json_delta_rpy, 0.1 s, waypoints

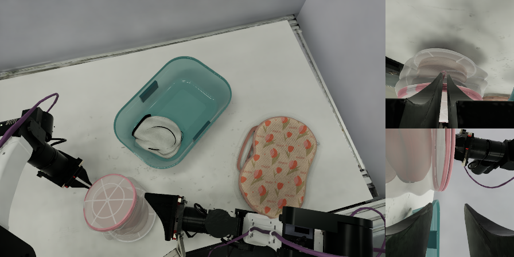R 206 87 132, 36 93 -7, 2 7 100, 40. L 291 261 86, -28 -10 -96, 73 -67 -14, 9. Camera 141 -3 792, 32 -8 -94, -25 -97 0

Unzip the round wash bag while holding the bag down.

{"right": {"position": {"x": -1.8, "y": 2.3, "z": 6.2}, "rotation": {"roll": 1.0, "pitch": -0.3, "yaw": 0.9}}, "left": {"position": {"x": 18.9, "y": -3.7, "z": -1.7}, "rotation": {"roll": -1.1, "pitch": -4.0, "yaw": -0.5}, "grip": 0.00}}
